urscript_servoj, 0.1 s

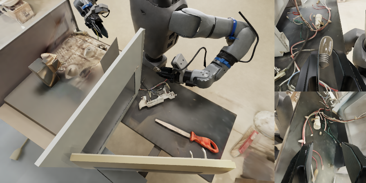R joints 9 -68 7 2 31 -66 68, 144 -155 98, 6 92 -38, 74 22 63, 40. L joints 62 56 22 -28 -32 -32 -59, 84 139 75, 31 -89 -34, -95 -30 -9, 17. Camera 392 333 581, -31 -33 -89, -74 68 1
servoj([0.1574, -1.1784, 0.1306, 0.0344, 0.5325, -1.1472, 1.1797]) # right
rq_move(132) # right
servoj([1.0894, 0.9699, 0.3835, -0.4847, -0.5581, -0.5583, -1.0240]) # left
rq_move(204) # left

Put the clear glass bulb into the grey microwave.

servoj([0.1499, -1.1831, 0.1307, 0.0443, 0.5500, -1.1509, 1.1874]) # right
rq_move(131) # right
servoj([1.0116, 1.0960, 0.4861, -0.1878, -0.8627, -0.5574, -1.1679]) # left
rq_move(249) # left
